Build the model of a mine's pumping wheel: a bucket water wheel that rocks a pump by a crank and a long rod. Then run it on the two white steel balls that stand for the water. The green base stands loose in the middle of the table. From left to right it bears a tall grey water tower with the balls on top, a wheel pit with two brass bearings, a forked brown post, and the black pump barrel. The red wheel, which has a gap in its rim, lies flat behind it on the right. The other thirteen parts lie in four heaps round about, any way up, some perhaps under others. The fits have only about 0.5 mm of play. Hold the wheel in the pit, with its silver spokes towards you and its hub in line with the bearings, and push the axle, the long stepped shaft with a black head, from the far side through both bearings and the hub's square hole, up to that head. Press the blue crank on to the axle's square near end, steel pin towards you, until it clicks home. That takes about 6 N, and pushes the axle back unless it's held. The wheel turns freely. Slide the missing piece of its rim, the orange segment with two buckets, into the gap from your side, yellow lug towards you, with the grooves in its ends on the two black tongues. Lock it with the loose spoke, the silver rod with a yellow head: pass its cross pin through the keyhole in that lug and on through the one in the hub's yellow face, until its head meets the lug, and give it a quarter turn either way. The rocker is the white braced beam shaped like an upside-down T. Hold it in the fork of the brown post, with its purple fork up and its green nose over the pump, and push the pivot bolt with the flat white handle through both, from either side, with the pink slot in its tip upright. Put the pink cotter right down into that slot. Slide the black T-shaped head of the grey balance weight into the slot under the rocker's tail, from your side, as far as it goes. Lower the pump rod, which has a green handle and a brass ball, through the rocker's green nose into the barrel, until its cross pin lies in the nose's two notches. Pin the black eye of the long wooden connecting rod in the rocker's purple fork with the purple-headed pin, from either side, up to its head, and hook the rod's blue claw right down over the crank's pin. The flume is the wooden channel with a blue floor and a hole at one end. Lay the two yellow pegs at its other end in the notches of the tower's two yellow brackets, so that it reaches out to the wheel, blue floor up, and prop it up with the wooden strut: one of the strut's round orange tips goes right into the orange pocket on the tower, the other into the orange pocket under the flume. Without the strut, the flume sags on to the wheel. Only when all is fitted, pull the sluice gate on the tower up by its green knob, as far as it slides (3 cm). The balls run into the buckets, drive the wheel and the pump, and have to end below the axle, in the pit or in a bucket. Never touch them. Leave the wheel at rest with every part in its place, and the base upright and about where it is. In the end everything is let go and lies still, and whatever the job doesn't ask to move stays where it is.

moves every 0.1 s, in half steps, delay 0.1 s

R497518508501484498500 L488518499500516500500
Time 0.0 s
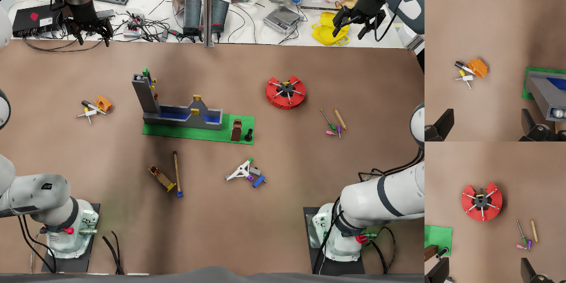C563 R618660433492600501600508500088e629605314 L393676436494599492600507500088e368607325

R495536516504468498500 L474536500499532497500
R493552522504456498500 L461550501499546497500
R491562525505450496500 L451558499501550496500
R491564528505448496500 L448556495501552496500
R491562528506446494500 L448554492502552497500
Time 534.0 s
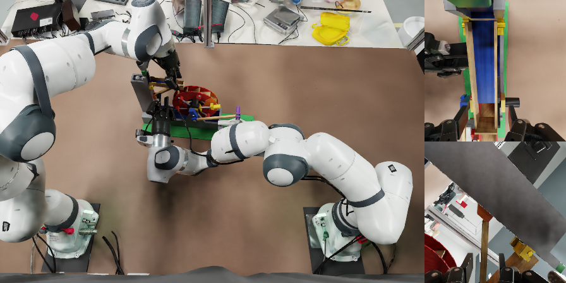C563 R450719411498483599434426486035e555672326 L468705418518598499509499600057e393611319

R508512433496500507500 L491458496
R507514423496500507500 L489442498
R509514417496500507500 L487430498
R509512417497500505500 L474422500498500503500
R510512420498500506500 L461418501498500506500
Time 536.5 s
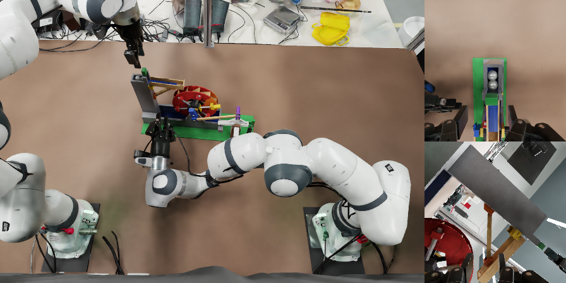C563 R451722390499485599436425488035e553668319 L435677420500600499508501600057e375605316

L506504502
L506504502
L506504502
L504504501
L504504501
L504502498
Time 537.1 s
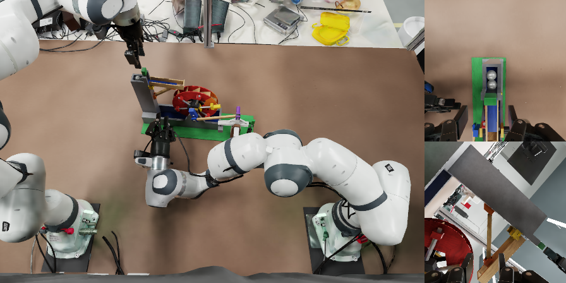C563 R451722390499485599436425488035e553668319 L436678420500600500508500600057e375605316

L504500498
hold
hold
hold
hold
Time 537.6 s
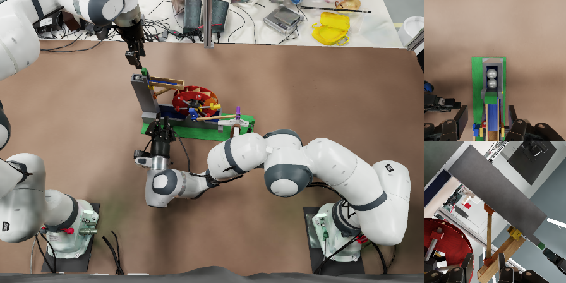C563 R451722390499485599436425488035e553668319 L436678420500600500509500600057e375605316

hold
L499512502502500501500
L499524502
L499536502
L498542499
L498544499
L498540499
L497530501
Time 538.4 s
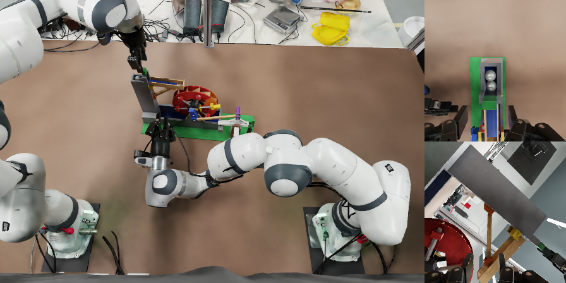C563 R451722390499485599436425488035e553668319 L437684420500600501509499600057e375605316

L497526501
L498522503
L498522503
L498522503
L498524503
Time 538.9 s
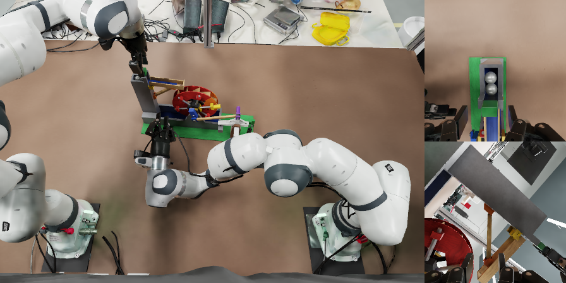C563 R451722390499485599436425488035e553668319 L436689419500600501509499600057e375605316

L498524503
L499518504
L499512504
L499508504
L498506506
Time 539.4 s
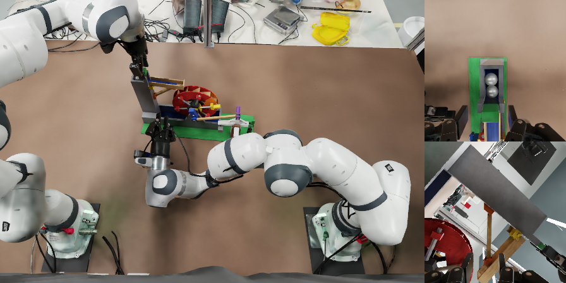C563 R451722390499485599436425488035e553668319 L436691419500600501509499600057e375605316

L498506506
L498504506
L498504506
L501504506
L502504504
L502504504
L502504504
L502502504
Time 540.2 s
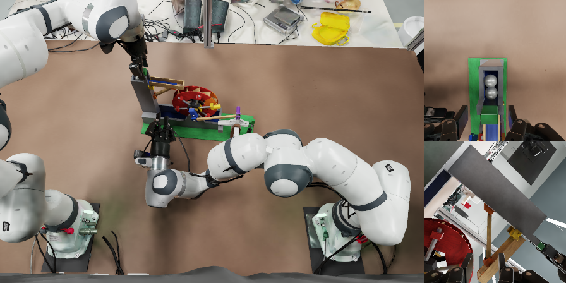C563 R451722390499485599436425488035e553668319 L436692419500600501509499600057e376605316

L503500502
L503498502
L504496501
L504496501
L504496501
L504496501
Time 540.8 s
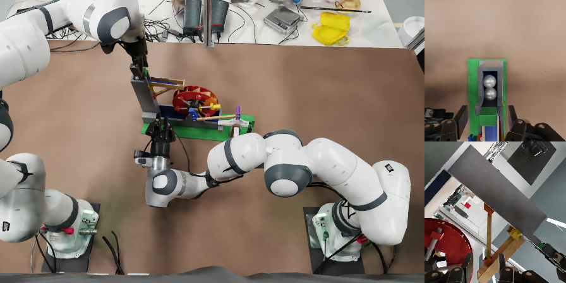C563 R451722390499485599436425488035e553668319 L436692420499600501509499600057e376605316

hold
hold
hold
hold
hold
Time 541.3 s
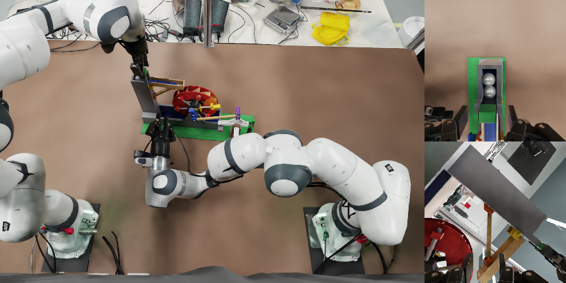C563 R451722390499485599436425488035e553668319 L437692420500600501509499600057e377606317

L497500498497502501460
L497500498497502501460
L497500498499502502460
L498500499499500502461
L498500499500500500476
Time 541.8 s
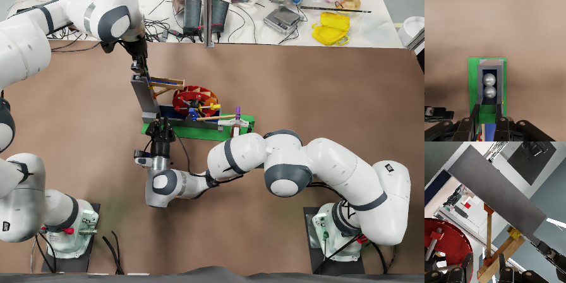C563 R451722390499485599436425488035e553668319 L436692420500600500509500600024e377606317

L498500499500500500477
L498500499500500500478
L498500499500500500478
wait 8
L498494499
L498488499
L498486499
L498482499
L498478499506500499490
L500480500508500498490
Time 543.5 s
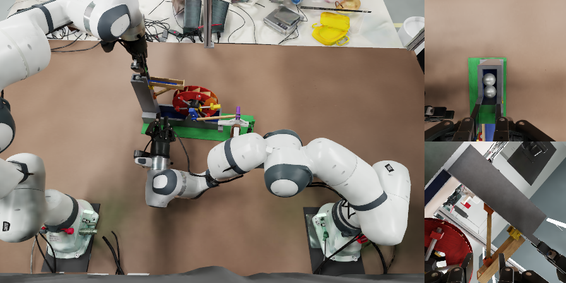C563 R451722390499485599435425488035e553668319 L436691420500600500509500600023e377606317

L500476500511500498490
L500470500511500498490
L498470499508500498490
L498466499506498499490
L498464499502496501490
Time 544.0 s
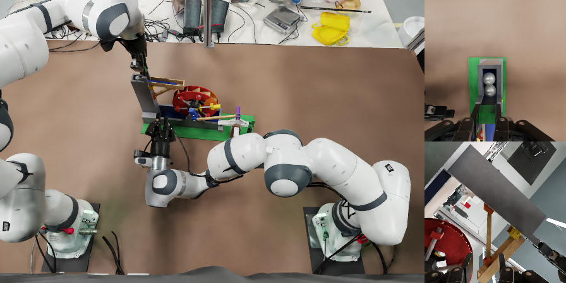C563 R451722390499485599435425488035e553668319 L436690420500600501509499600023e376605316

L498468499
L498468499506496502490
L498470499510496499490
L500476500514496500490
L500470500513498499490
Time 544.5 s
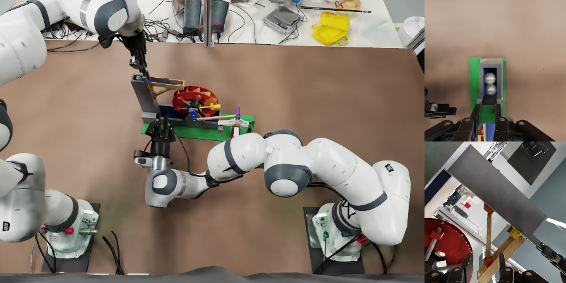C563 R451722390499485599435425488035e553668319 L436687420500600500509500600023e376605316

L498468499508498498490
L498472499502498497490
L498476499
L498478499
L499482497
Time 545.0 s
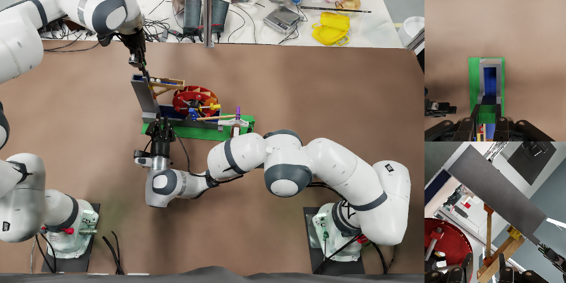C563 R451722390499485599435425488035e553668319 L436684420500600502509498600023e375605316

L498482499
L498482499
L498482499
L499482497
L499482497
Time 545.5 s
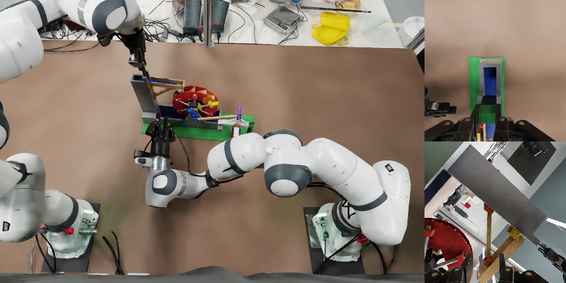C563 R451722390499485599435425488035e553668319 L436684420500600502509498600023e375605316

L500500500500500500490
hold
hold
hold
hold
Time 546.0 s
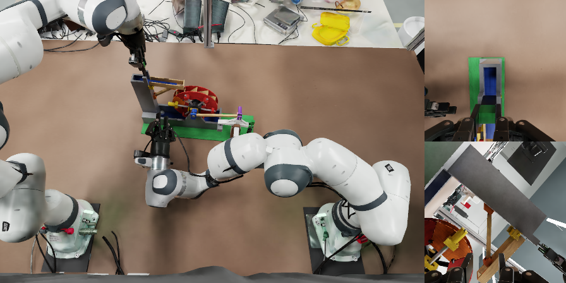C563 R451722390499485599435425488035e553668319 L436684420500600502509498600023e375605316

hold
L500500500500500500526
L500500500500500500526
L500500500500500500526
L499508497499500502517
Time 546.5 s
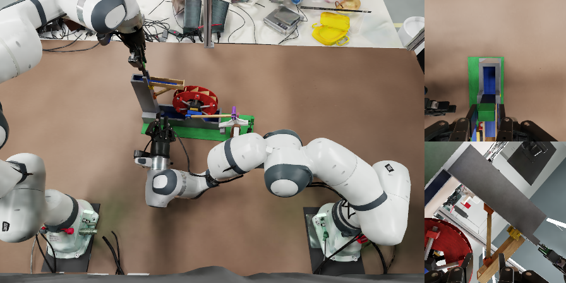C563 R451722390499485599435425488035e553668319 L437682420501600502509498600038e375605316

L498524496498502503505
L499530497
L501530498
L501524503
L502516508
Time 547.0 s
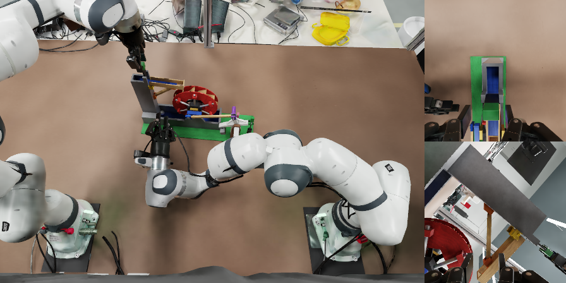C563 R451722390499485599435425488035e553668319 L436683419501600500509499600049e373605316

L503508514
L501504513
L501500510
L500498507
L498496506
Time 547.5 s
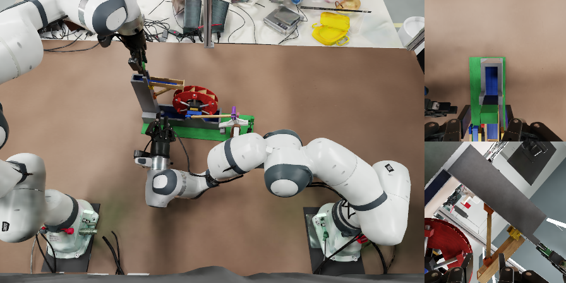C563 R451722390499485599435425488035e553668319 L437685419500600501509499600049e375605316

L498488503
L498482503
L499474502
L498468499
L496464495
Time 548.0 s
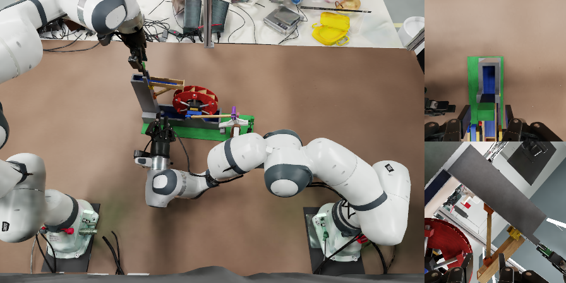C563 R451722390499485599435425488035e553668319 L437683421501600502509497600049e375605316

L494460494
L494452494
L494446491
L494430491
L494418491
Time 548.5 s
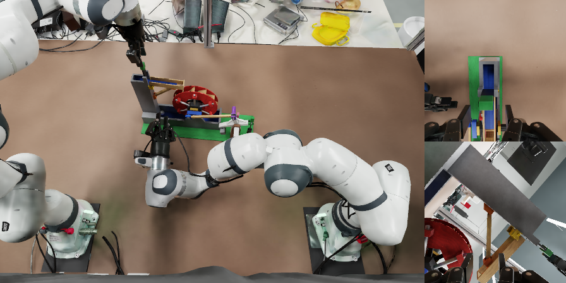C563 R451722390499485599435425488035e553668319 L437676421501600503509497600049e375605316

L496436492
L496458492
L496482492
L496496492
L496498492
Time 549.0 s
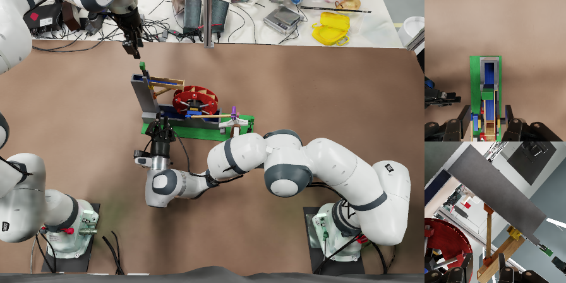C563 R451722390499485599435425488035e553668319 L437667421501600503509497600049e375605316

L496498492
L497498493
L499498497
hold
hold
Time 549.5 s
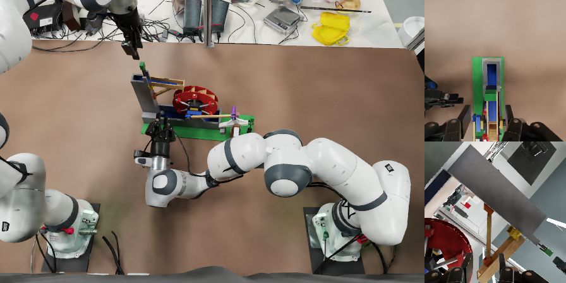C563 R451722390499485599435425488035e553668319 L436667420500600501509499600049e375605316

hold
hold
hold
hold
hold
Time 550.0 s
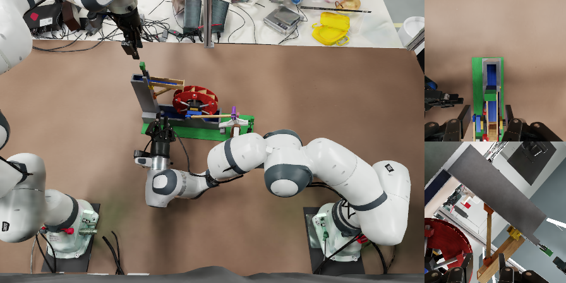C563 R451722390499485599435425488035e553668319 L436667420500600502509498600049e375605316

hold
hold
hold
hold
hold
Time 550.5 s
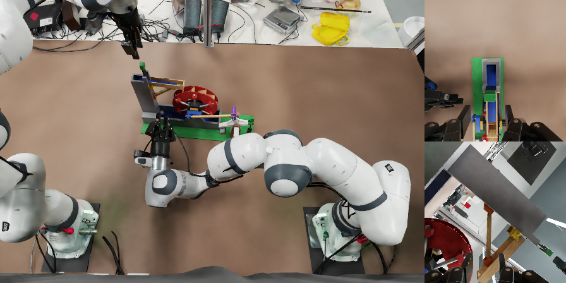C563 R451722390499485599435425488035e553668319 L436667420500600502509498600049e375605316

hold
hold
hold
hold
hold
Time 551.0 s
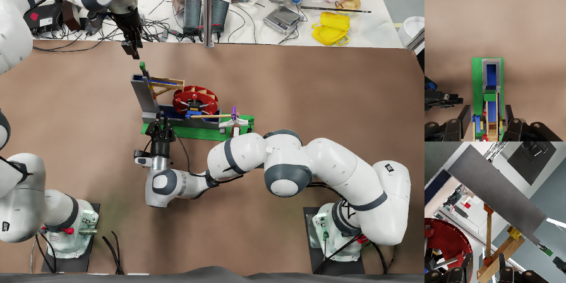C563 R451722390499485599435425488035e553668319 L436667420500600502510498600049e375605316

done
